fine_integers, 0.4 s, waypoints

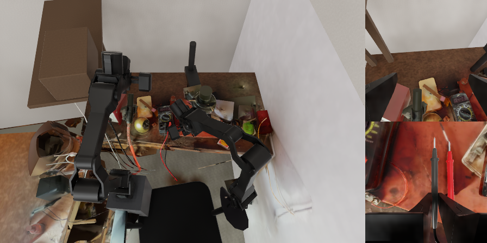R 290 -10 50, 38 2 -92, 41 -90 16, 6. L 358 227 299, 78 -1 -63, -1 -100 0, 86. Camera -158 6 949, 47 2 -88, 8 -100 2
29023,-1040,4974,29325,6864,5856,588,35790,22733,29857,28331,-215,13500,8596

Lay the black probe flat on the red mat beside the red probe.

29924,-605,4141,29320,6877,5877,0,35794,22733,29854,28342,-215,13489,8600
